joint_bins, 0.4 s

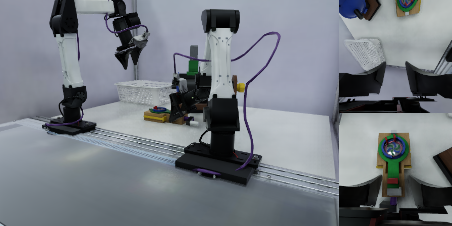R joints 30 111 52 10 -49 -41, 290 1 25, 0 87 -49, 100 1 1, 83. L joints -11 86 92 -81 13 87, 299 247 240, 23 -27 -94, -96 12 -27, 61. Camera -598 -497 284, 83 50 -23, 51 -86 0

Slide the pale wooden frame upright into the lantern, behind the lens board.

128 127 128 127 129 129 129 128 128 128 128 128 128 181
